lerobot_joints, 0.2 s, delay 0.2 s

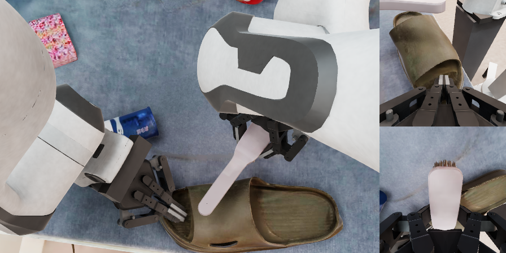R joints 18 -1 -1 -149 18 133 -12, 347 -100 112, -28 14 -95, -48 -88 1, 33. L joints -38 14 17 -157 -85 125 124, 247 10 35, -27 -72 -64, -94 35 0, 1. Camera 84 -33 857, 35 4 -94, 11 -99 0
{"right_j1.pos": 18.2, "right_j2.pos": -1.1, "right_j3.pos": -0.9, "right_j4.pos": -149.0, "right_j5.pos": 17.6, "right_j6.pos": 133.4, "right_j7.pos": -12.4, "right_grip.pos": 38, "left_j1.pos": -37.8, "left_j2.pos": 14.4, "left_j3.pos": 17.3, "left_j4.pos": -157.1, "left_j5.pos": -84.5, "left_j6.pos": 124.8, "left_j7.pos": 124.2, "left_grip.pos": 2}

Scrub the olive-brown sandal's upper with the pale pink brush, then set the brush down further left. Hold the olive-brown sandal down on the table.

{"right_j1.pos": 22.6, "right_j2.pos": -6.8, "right_j3.pos": 3.1, "right_j4.pos": -157.5, "right_j5.pos": 19.5, "right_j6.pos": 136.2, "right_j7.pos": -14.6, "right_grip.pos": 0, "left_j1.pos": -38.1, "left_j2.pos": 15.4, "left_j3.pos": 17.1, "left_j4.pos": -156.7, "left_j5.pos": -84.9, "left_j6.pos": 125.4, "left_j7.pos": 124.4, "left_grip.pos": 0}
